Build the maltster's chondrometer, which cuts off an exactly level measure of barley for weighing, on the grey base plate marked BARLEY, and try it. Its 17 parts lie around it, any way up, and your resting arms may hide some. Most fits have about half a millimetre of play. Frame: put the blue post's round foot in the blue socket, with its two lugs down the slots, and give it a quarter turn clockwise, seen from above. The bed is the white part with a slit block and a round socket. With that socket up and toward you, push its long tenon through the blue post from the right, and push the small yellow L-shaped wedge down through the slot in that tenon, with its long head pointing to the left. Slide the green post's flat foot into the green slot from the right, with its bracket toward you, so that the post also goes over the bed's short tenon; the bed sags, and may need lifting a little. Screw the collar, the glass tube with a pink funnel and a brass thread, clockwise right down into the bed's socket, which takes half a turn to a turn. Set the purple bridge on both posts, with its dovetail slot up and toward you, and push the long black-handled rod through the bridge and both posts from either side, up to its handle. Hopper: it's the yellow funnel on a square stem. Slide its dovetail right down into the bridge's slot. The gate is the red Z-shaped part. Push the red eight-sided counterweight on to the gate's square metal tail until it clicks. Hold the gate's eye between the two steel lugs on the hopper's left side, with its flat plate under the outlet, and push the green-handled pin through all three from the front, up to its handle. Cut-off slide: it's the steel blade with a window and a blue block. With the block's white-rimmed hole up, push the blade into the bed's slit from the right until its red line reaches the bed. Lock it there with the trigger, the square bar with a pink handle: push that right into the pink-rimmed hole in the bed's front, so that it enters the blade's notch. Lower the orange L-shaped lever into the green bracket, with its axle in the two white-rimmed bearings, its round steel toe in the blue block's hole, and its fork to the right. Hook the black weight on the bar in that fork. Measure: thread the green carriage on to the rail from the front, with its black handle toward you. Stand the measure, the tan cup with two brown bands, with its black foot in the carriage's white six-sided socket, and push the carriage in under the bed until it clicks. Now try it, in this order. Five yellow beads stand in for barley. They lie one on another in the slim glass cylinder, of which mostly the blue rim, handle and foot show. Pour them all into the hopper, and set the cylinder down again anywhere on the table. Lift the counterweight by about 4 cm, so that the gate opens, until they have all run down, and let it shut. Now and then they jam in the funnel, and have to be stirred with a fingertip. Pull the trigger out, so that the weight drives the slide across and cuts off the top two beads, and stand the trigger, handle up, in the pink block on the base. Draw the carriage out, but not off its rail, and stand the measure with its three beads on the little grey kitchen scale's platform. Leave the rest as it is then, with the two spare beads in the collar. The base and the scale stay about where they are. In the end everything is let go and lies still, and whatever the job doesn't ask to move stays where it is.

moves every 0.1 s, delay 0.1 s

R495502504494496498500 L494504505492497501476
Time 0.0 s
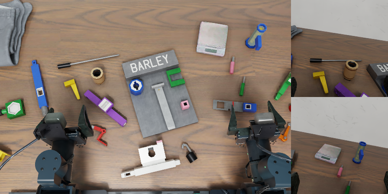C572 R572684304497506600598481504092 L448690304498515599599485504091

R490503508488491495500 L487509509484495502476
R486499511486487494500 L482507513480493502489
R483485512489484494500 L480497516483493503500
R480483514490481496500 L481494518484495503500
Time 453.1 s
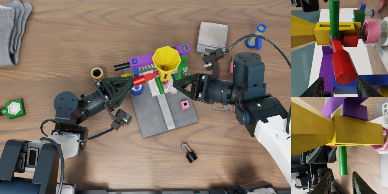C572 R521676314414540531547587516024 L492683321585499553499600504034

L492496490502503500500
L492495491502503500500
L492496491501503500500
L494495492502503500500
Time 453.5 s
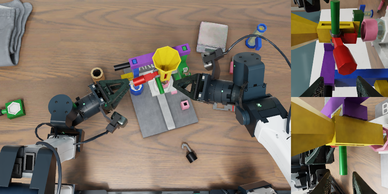C572 R521676314414540531547587516024 L490683319585499553499600504034

L496496493502503500500
L498497495501503500500
L499496496
L499496497
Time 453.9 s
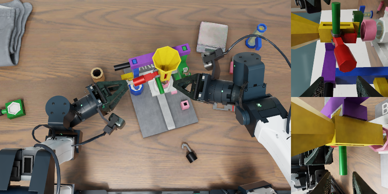C572 R521676314414540531547587516024 L489683318585499552499600504034

L499495497
L499496497
L500497498
hold
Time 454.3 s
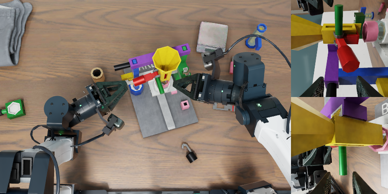C572 R521676315414540531547587516024 L489682317586498551499600505034

hold
hold
hold
R511506501495505498540 L505502498494497496500
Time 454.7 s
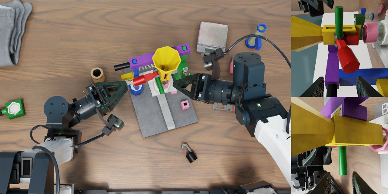C572 R521676315414540531547587516024 L489682317586498550499600505034

R522512501489510497540 L510504495487494493500
R530514503486515496523 L513505493481492490500
R531514503485516496505 L512503494479489489500
R532515503485517496500 L510503495478488488540
